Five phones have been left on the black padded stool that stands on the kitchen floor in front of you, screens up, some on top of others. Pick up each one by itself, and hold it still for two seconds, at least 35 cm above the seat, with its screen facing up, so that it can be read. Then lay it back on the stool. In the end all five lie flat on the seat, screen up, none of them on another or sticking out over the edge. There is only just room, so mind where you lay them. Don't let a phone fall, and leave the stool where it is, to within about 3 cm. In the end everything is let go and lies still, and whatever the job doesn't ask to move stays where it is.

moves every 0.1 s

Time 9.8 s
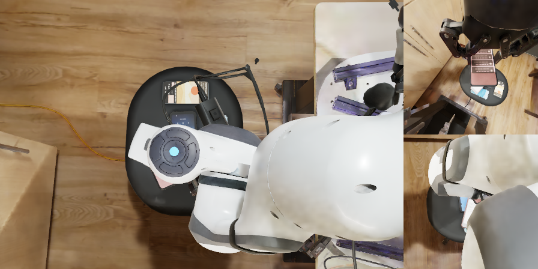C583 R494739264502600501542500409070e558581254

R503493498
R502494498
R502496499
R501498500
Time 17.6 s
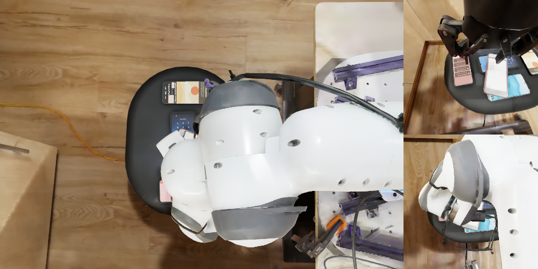C583 R493816264499600502486501401080e517649259

R528489549497520499500
R519492531497514500500
R509493512498508501500
R504495501498503501500
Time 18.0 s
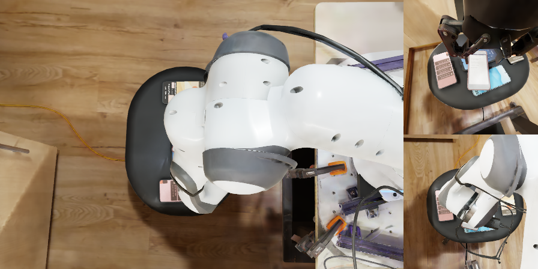C583 R500816280500600500467500406080e517649276

R502495495
R502494494
R501493496
R500493497
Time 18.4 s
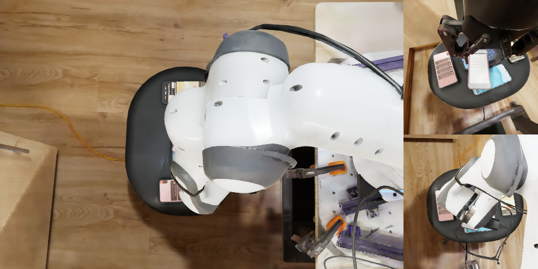C583 R501817280500600500467500406080e517649276

R500493498
R500493498
R501493498
R501493499
R501494500
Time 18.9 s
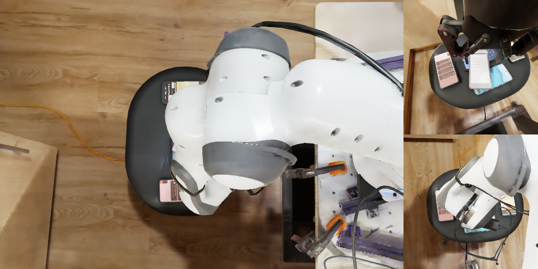C583 R501816279500600499465499406080e517649277

R500494501
R500495500
R500497500
hold
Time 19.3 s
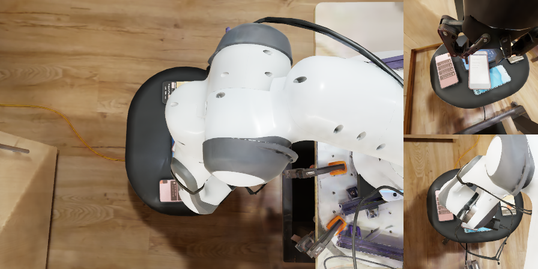C583 R500815279499600499466499406080e518647278

hold
hold
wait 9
R500505500500501500508
R499508500500501500508
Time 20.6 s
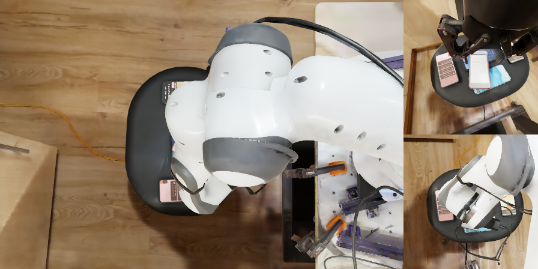C583 R501814279500600499467499406085e518648278

R499517500500501500506
R498525500
R498533500
R497537501
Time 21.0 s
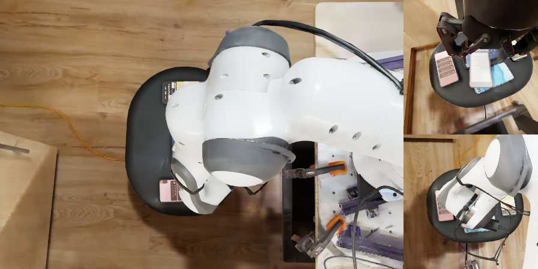C583 R501818278501600498466498406088e518650278

R497536502
R496533503
R496527504
R496522504
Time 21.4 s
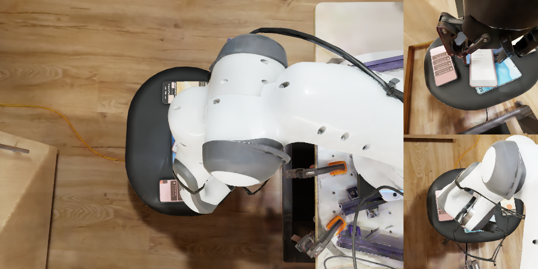C583 R501826278500600497466498406088e518658278

R496518504
R497515504
R497512504
R498509504
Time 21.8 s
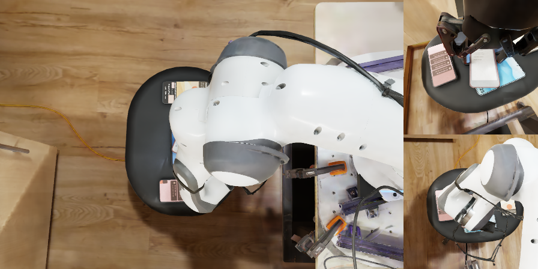C583 R501828278500600497466497406088e518661278

R498507504
R498506503
R499506503
R499506503
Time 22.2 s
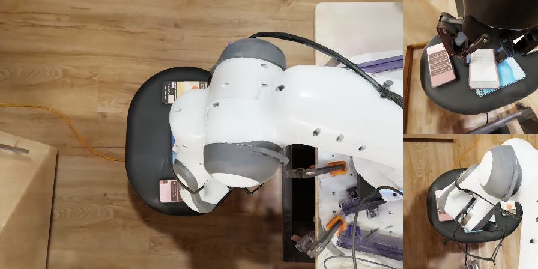C583 R501829278500600498467498406088e518662278

R500505502
R500503501
hold
hold
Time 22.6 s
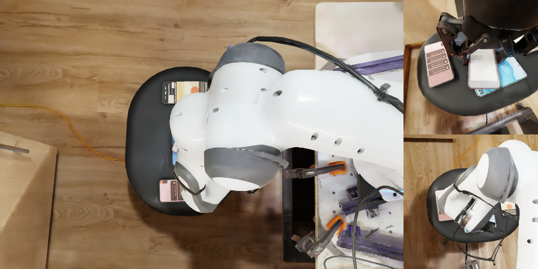C583 R501831279500600499466499406088e518663277

hold
hold
hold
hold
R500498500500501500460
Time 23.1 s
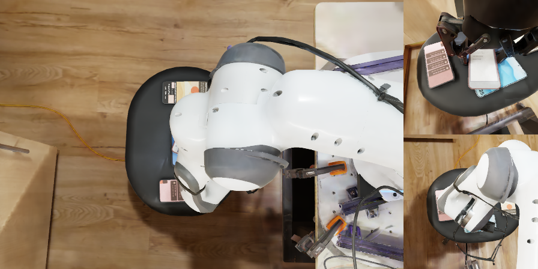C583 R501831279500600499466499406088e518663277

R500498500500501500460
R500498500500500500460
R501499500500500500460
R501499500500500500460
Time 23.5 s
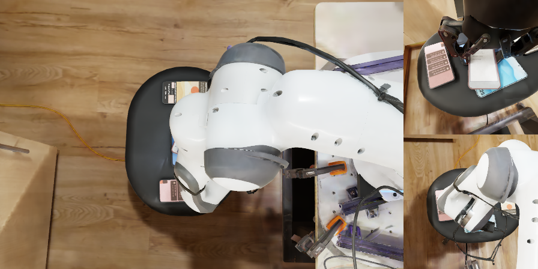C583 R500830279500600499466499406077e518663277

R501499500500500500460
R501494500
R501489500
R501475500
R501461500
R498440501500502500490
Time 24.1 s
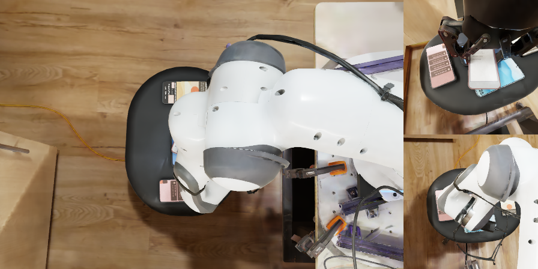C583 R500827279500600499466499406077e518658277

R496423501500505500490
R491407501500511500490
R489397501500516499490
R485392498499521498490
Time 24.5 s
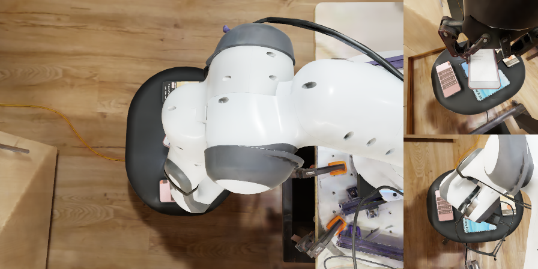C583 R496809281498600500458499409077e518642276

R482390497499524498490
R480391496499526499490
R479392495499527499490
R482395495499527499490
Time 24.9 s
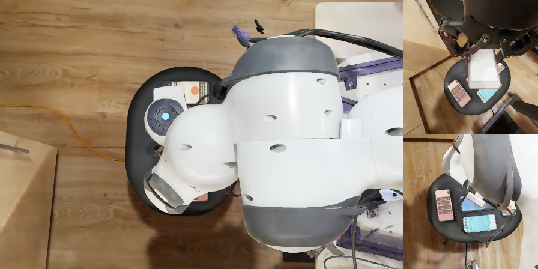C583 R486777282499600500435500424077e527613261

R484397495499526499490
R490404494499521500490
R495411494498515500490
R502428493498509500490
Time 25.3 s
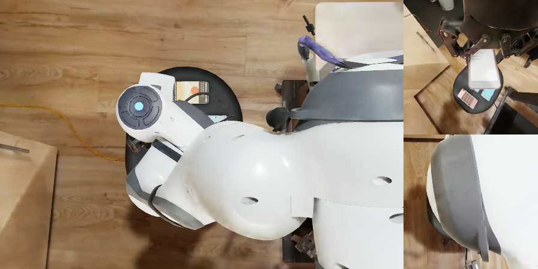C583 R479750282499600501420500439077e541595250

R506442494498505499490
R508461494498503499490
R507474494
R505485494
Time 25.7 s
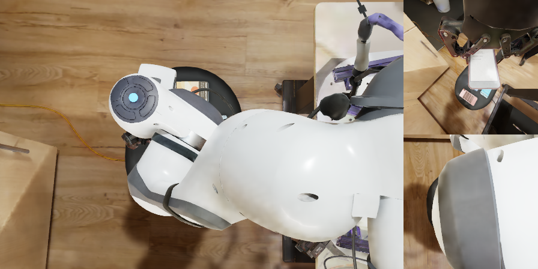C583 R480739282500600501418500443077e549588250

R503490494
R501493495
R500493495
R499493495
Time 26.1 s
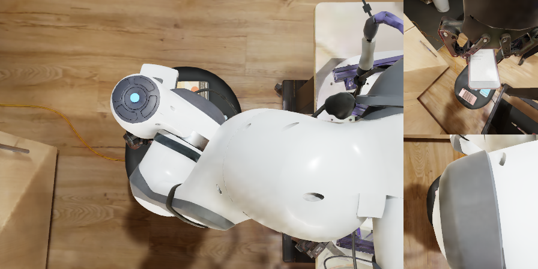C583 R481739282500600501418501443077e550587250

R498493495
R498493495
R499494496
R500496498
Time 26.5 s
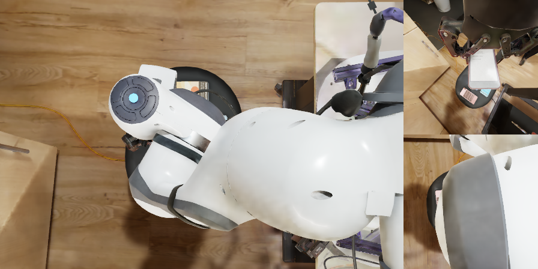C583 R481737281500600500418500443077e551586251

hold
hold
hold
R500502501
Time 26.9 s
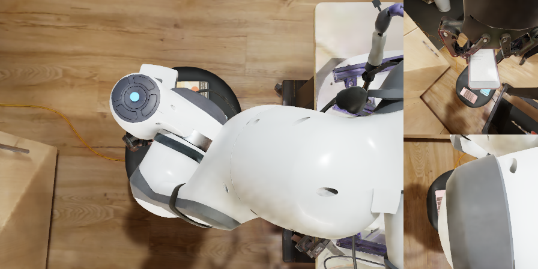C583 R481737281500600499418500443077e552586251

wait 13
R498500500
R498500500
R498500500
R498500500
R498500500
R498500500
R498500500
hold
hold
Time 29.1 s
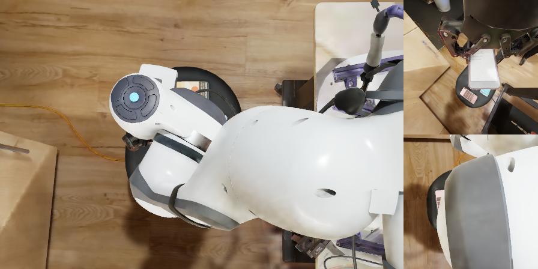C583 R481737281500600500418500443077e551586251

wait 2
R500506500
R499511500
R497527500500502501490
R494541501499504501490
R487560504500510500490
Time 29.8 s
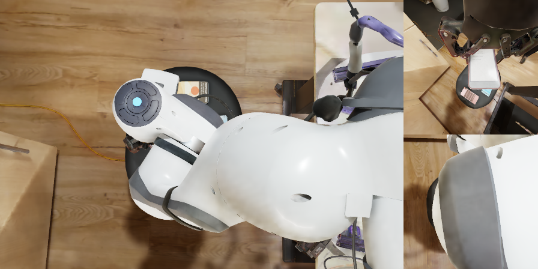C583 R481742280499600499417499444077e548589250

R480575507500515500490
R472584508500521500490
R466590508500525500490
R462592508501528500490
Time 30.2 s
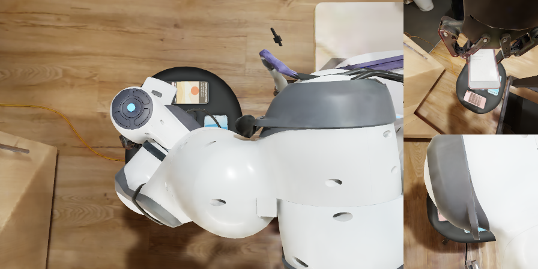C583 R475765281500600499407500463077e532607250

R459592508501530500490
R461593507501528501490
R463593506500526501490
R471594504500520501490
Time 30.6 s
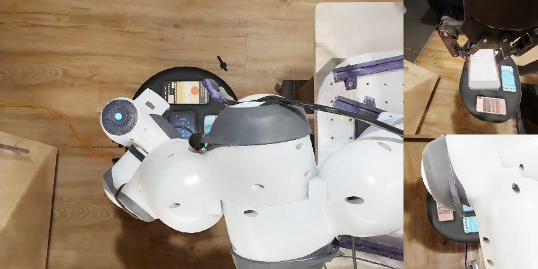C583 R466790282501600500401501488077e521632250

R478595504500515501490
R484588502499509501490
R488581502499505502490
R489566501499503502490
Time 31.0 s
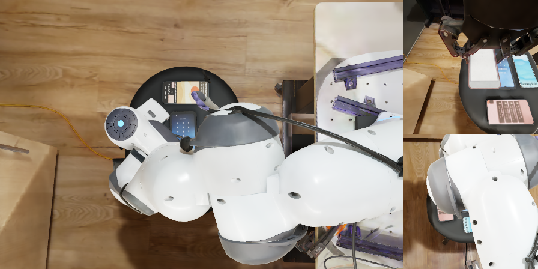C583 R464813283502600501400502497077e518653252

R488554502499503503490
R488541501500502503490
R489533501
R491525501
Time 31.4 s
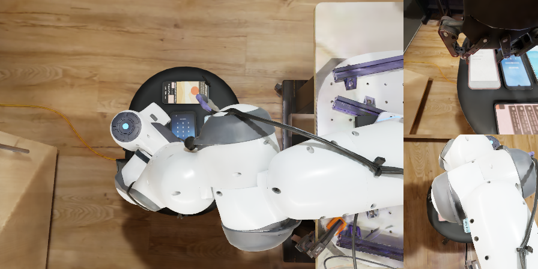C583 R463827283500600500400500498077e519669254

R492520501
R494516502
R495513502e503514511
R496510503e502510511
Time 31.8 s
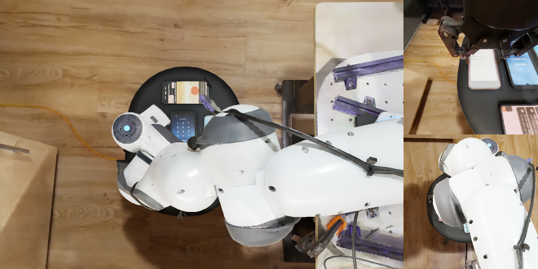C583 R462832282500600500400500498077e521674255

R497508503
R497505503
R497503502
R497502502
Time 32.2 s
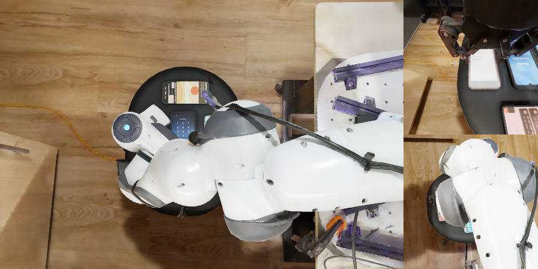C583 R462833283499600500400499498077e521675257

R498502502
R498502502
R499502502
R499502502
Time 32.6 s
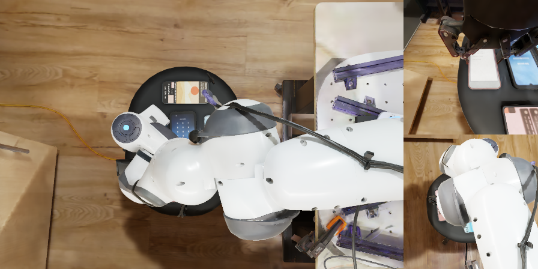C583 R462833283500600500400500498077e521675257

R499502502
R499502502
R499502502
R499502502500500500514
R499501502500500500511
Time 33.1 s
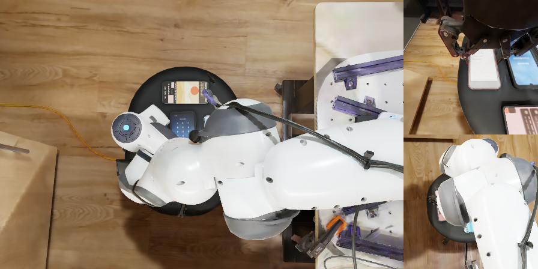C583 R462833283499600500400499499080e521675257

R499501502500500500511
R500501501500500500505
R503495500
R503488498
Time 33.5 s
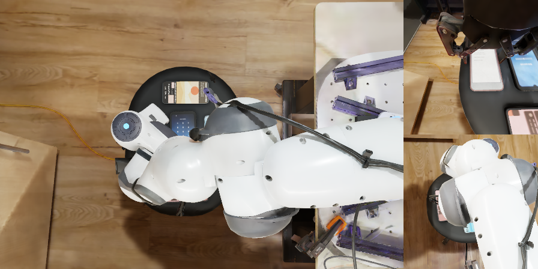C583 R461833284498600500400498499088e521675258

R505471498
R509454497
R529442498e486425503
R550436497499497498500e487412509
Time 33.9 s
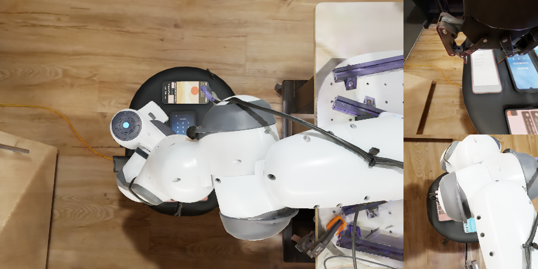C583 R459828285496600502400496501087e519671258

R574449496498495497500
R591463496497494495500
R585477496497495495500
R572485497497495496500
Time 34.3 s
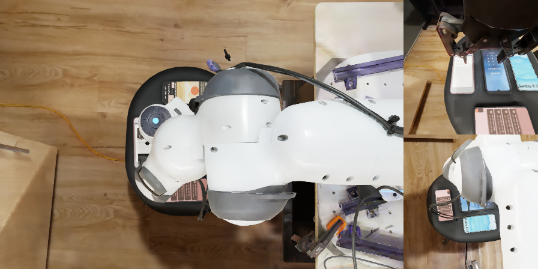C583 R476821286496600502400496499087e517656265

R550488496498496497500
R533489496498497497500
R522487495499497497500
R515486495499497498500
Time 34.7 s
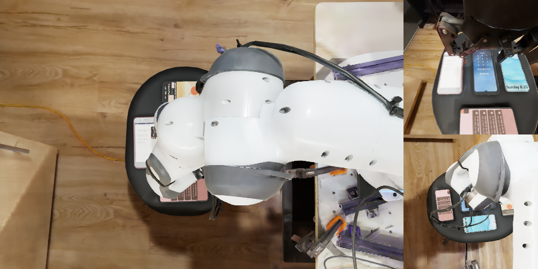C583 R486822287497600500400497498087e517655272

R514486494500497498500
R514486495500497498500
R515487496499497497500
R515487497499497497500
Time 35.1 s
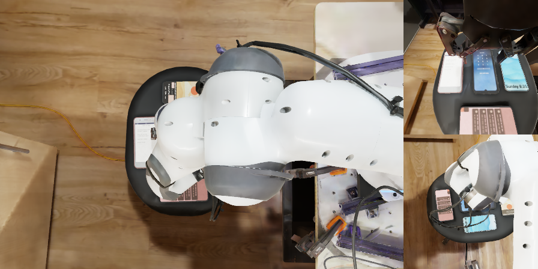C583 R486821286497600500400497497087e517654272

R514488497499497497500
R512491496499498498500
R510496496
R507499497
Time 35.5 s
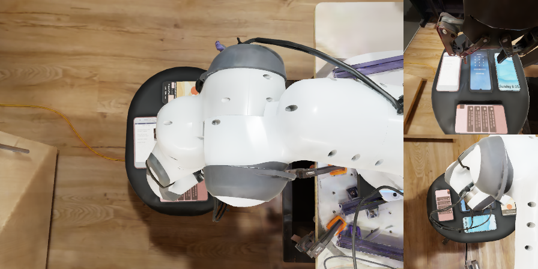C583 R489818286499600500400499495087e517651272

R503502499
R500503500
R498503501
R498503501
R498503501
R498503501
R498503501
R498503501
R498503501
R498503501
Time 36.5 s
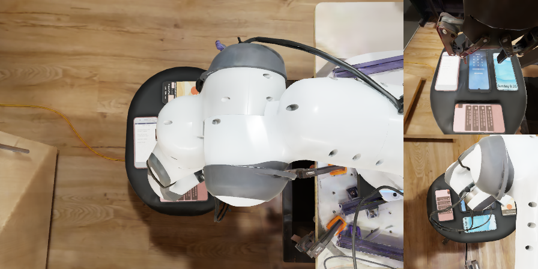C583 R489817286499600500400499495087e517650272

R498503500
R499503499
R500503499
R500502499
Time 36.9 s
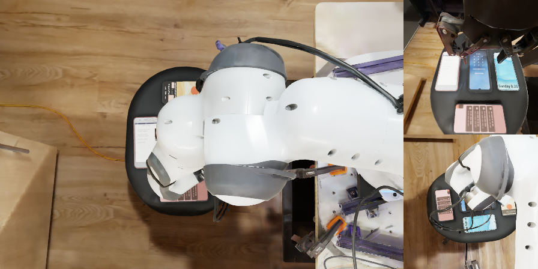C583 R489818286499600500400499495087e517651272

hold
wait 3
R500503500
R500508499
R499515498
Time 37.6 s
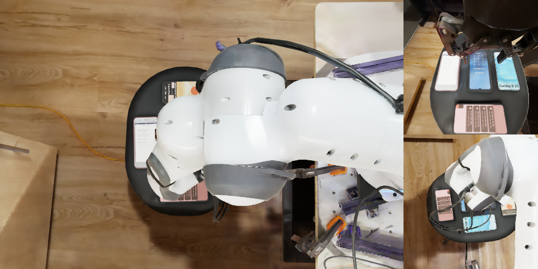C583 R489819285499600499400499495087e517652272

R498520498500501500500
R498524498
R498526499
R498527499
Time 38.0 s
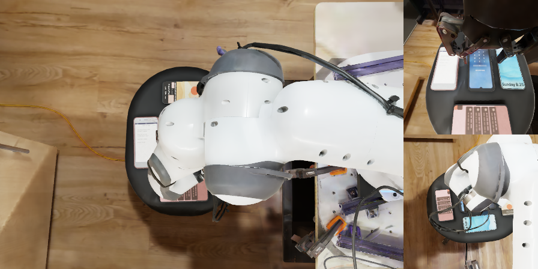C583 R489825285499600498400499496087e517658272

R498527500
R497523500
R497519500
R497515501
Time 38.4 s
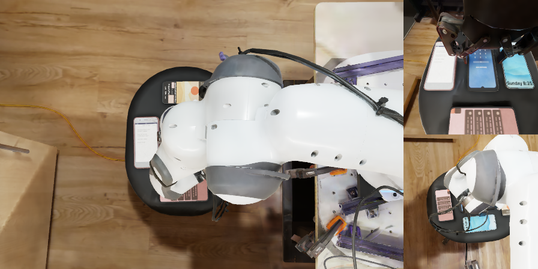C583 R489831284499600498400499496087e518664272

R497511501
R498507501
R498504501
R499502501
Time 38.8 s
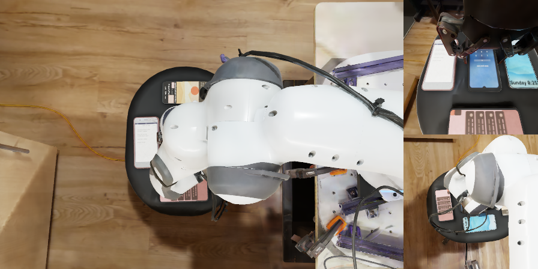C583 R489833284498600498400498497087e518666272

R499501501
hold
R500501502
R501501502
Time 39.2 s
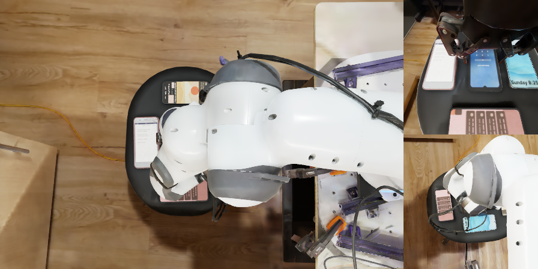C583 R488833284498600498400498496087e518666271

R501501502
hold
hold
hold
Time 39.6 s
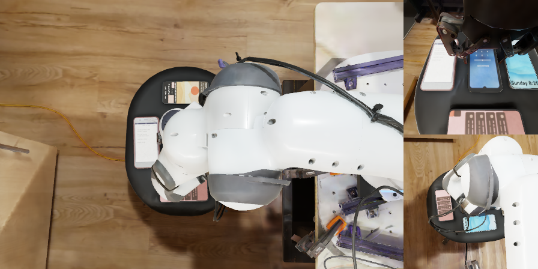C583 R489833285499600500400499496087e518666270

hold
hold
hold
R500500500500500500460
R500499500500500500460
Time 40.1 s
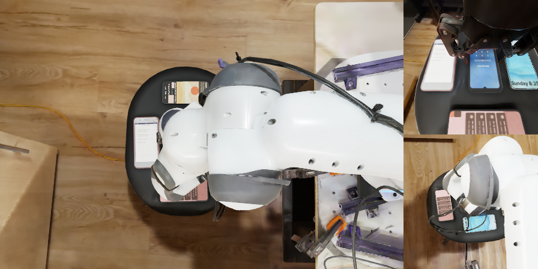C583 R488833285499600500400499496084e518666270

R500499500500500500460
R500499500500500500460
R500499500500500500460
R500499500500500500460
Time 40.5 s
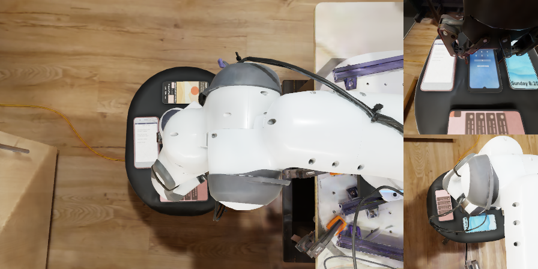C583 R489833285499600500400499496082e518666270

R500495500
R500492500
R500480500
R500468500
R500449499
R502433499
R504416499
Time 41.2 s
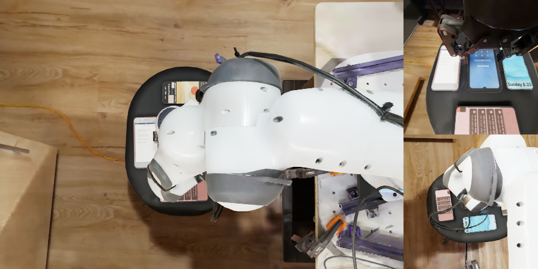C583 R487827285499600500400499496082e517660270

R507404498
R510396497
R513392496
R515391495
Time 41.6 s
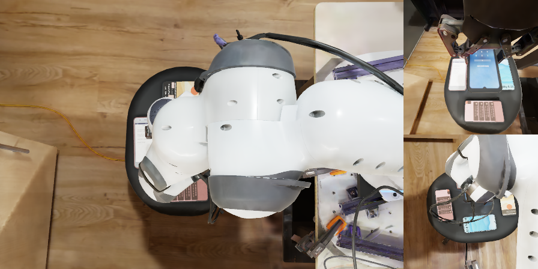C583 R484801285497600500400497496082e519635268

R516391493
R516392492
R516393490
R516395490
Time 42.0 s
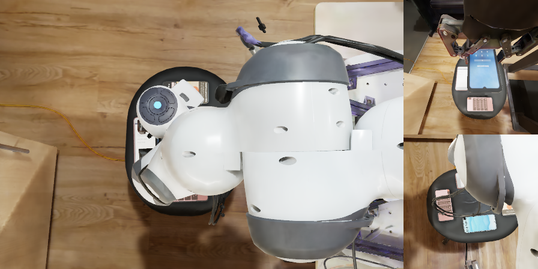C583 R483773285498600501400498496082e528611259

R516398490
R517407491
R516416491
R516433491
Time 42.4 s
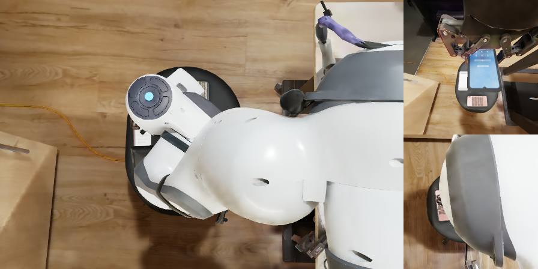C583 R484749285499600502400500496082e543593253

R514448492
R512464492
R510476493
R507484493
